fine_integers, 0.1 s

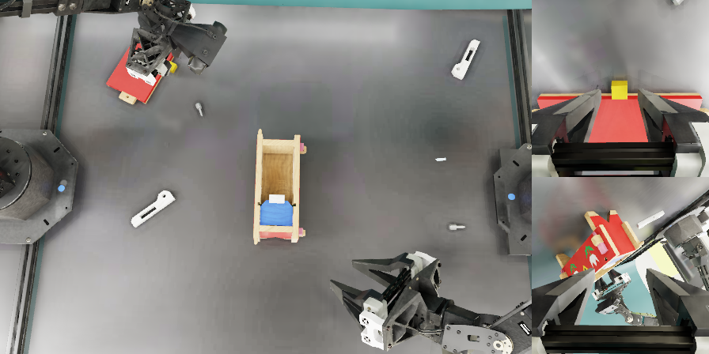R -146 -99 125, 31 75 -58, -59 64 50, 49. L 240 214 30, 0 -1 -100, -91 41 0, 35. Camera -173 14 812, 25 2 -97, 3 -100 -1
-14561,-9885,12471,-6005,23136,9755,4949,23980,21387,2976,16954,-26315,146,3486

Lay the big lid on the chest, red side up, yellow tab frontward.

-14561,-9890,12471,-5985,23142,9759,5042,23966,21304,2297,16954,-26329,157,3564
